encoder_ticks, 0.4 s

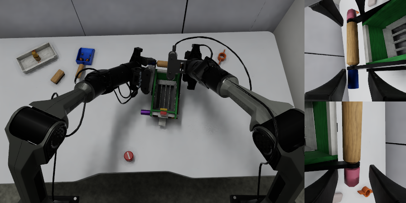R joints 25 113 -77 -27 25 -42, 466 -117 113, 56 14 -81, 83 -10 56, 46. L joints -22 119 -73 68 -22 20, 463 11 121, 54 -65 -54, -59 16 -79, 34. Camera 9 2 853, 40 0 -92, -1 -100 -1
2332,3336,1166,1746,2336,1571,46,1794,3401,1215,2821,1796,2281,34

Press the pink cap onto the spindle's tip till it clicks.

2340,3291,1188,1771,2351,1559,47,1823,3359,1257,2826,1799,2250,35
